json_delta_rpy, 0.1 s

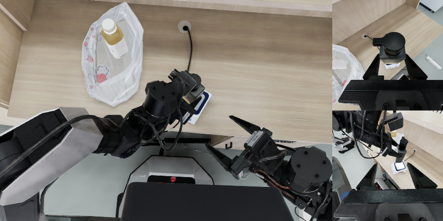R 234 -97 302, 61 69 -38, 75 -66 0, 78. L 358 -28 223, 62 -56 -55, -67 -74 -1, 60. Camera 156 26 837, 23 1 -97, 2 -100 0

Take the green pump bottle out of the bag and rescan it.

{"right": {"position": {"x": 1.4, "y": 1.7, "z": -1.9}, "rotation": {"roll": 0.0, "pitch": -0.1, "yaw": 0.2}, "grip": 0.72}, "left": {"position": {"x": -4.5, "y": 13.4, "z": 24.5}, "grip": 0.18}}
